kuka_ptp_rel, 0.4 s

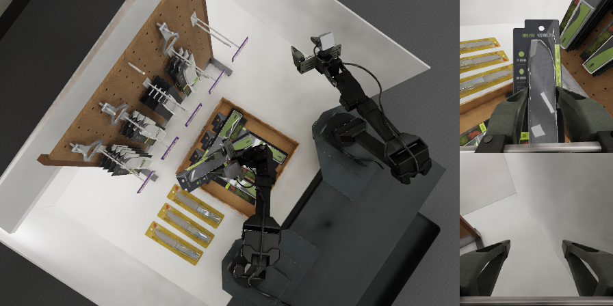R joints -29 -37 60 3 10 3, 288 -433 272, 75 -35 -56, -48 -87 -9, 68. L joints -62 21 16 -124 -86 26, 311 75 208, 59 64 -50, 81 -49 32, 38. Camera 251 54 1436, 3 -4 -100, -82 -57 0

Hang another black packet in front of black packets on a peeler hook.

R: GRIP(68.6)
L: PTP_REL {A1 -0.06, A2 -3.68, A3 8.24, A4 16.00, A5 0.65, A6 -1.45}
L: GRIP(0.0)
